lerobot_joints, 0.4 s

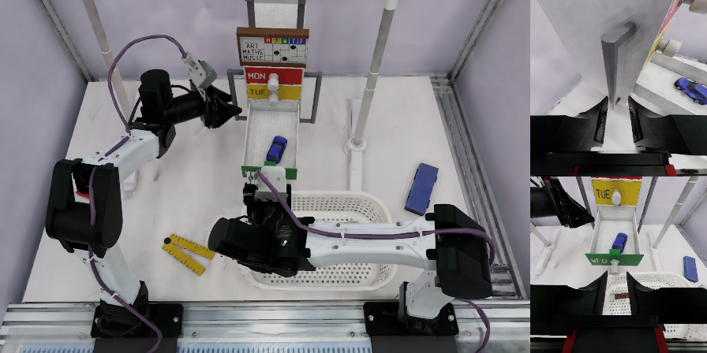R joints 80 92 69 -29 80 51, 222 2 231, 99 -7 -15, -7 -100 2, 36. L joints -11 102 68 24 50 9, 460 90 224, 48 -87 -12, -88 -48 0, 37. Camera -175 0 944, 51 2 -86, 0 -100 -2
{"right_j1.pos": 80.1, "right_j2.pos": 92.3, "right_j3.pos": 68.9, "right_j4.pos": -29.4, "right_j5.pos": 79.7, "right_j6.pos": 51.4, "right_grip.pos": 40, "left_j1.pos": -10.8, "left_j2.pos": 102.2, "left_j3.pos": 67.9, "left_j4.pos": 24.0, "left_j5.pos": 50.1, "left_j6.pos": 8.5, "left_grip.pos": 42}

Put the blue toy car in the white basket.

{"right_j1.pos": 82.4, "right_j2.pos": 92.3, "right_j3.pos": 77.6, "right_j4.pos": -47.0, "right_j5.pos": 81.1, "right_j6.pos": 61.5, "right_grip.pos": 41, "left_j1.pos": -8.2, "left_j2.pos": 93.8, "left_j3.pos": 64.2, "left_j4.pos": 18.8, "left_j5.pos": 50.8, "left_j6.pos": 10.1, "left_grip.pos": 42}
